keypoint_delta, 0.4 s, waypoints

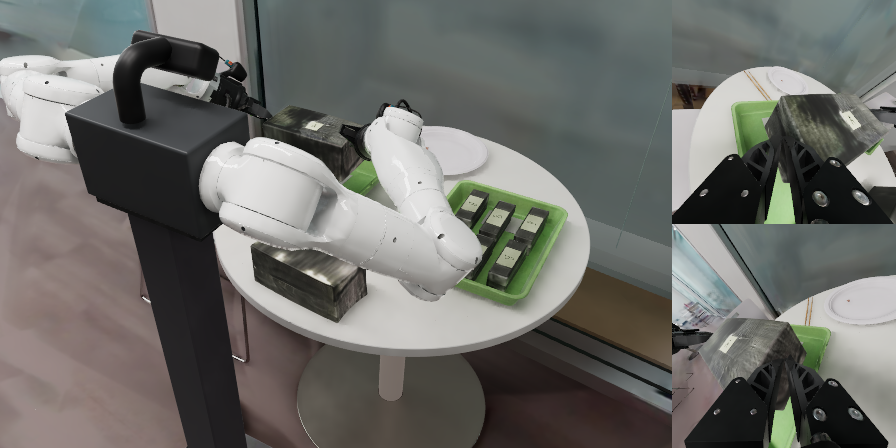R 45 721 1258, -25 52 82, 89 45 -1, 0. L -163 723 1385, 77 60 23, 51 -36 -78, 0. Camera 922, -1 60 80, 100 1 0

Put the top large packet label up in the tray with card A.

R501553552491511488489514487 L515549547490514491489515489
